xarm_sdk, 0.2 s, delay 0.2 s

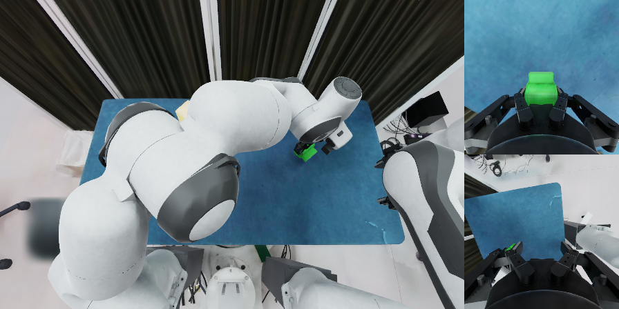R 301 -339 287, 0 0 -100, -100 4 0, 85. L 474 -207 94, -1 -1 -100, -71 71 1, 60. Camera 114 21 851, 37 4 -93, 12 -99 0
right.set_servo_cartesian([301.3, -338.7, 286.8, 180.0, -0.1, -92.1])
right.set_gripper_position(850)
left.set_servo_cartesian([474.0, -207.3, 94.4, 179.7, -0.8, -134.9])
left.set_gripper_position(597)

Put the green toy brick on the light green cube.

right.set_servo_cartesian([301.4, -338.8, 286.8, 180.0, -0.1, -92.1])
left.set_servo_cartesian([441.8, -136.1, 116.1, 179.7, -0.3, -134.9])
left.set_gripper_position(195)
